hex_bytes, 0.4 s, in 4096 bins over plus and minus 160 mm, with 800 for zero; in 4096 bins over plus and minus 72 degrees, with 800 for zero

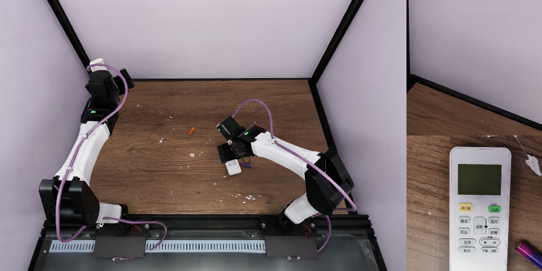R 108 848 436, -9 95 31, 96 0 27, 81. L -332 611 622, -23 26 94, 94 -21 28, 96. Camera 946, -1 85 52, 100 1 0

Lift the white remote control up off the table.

7DC8299257F87FE80B2A9800800800800800800016
